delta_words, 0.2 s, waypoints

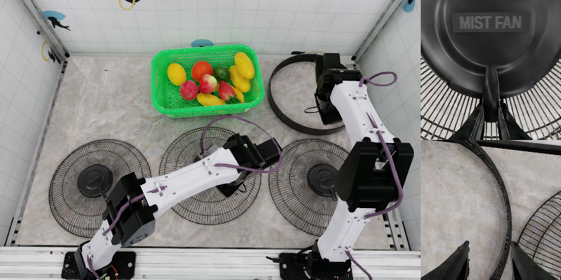R 384 748 434, 44 88 15, 16 9 -98, 35. L 48 763 224, -12 99 12, 70 0 71, 12. Camera 857, 0 91 42, 100 0 0

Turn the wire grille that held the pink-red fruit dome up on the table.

R right 9 down 6 near 17 tipnear 6 cw 1 tipright 3 open 1 L left 1 down 2 tipleft 1 close 12
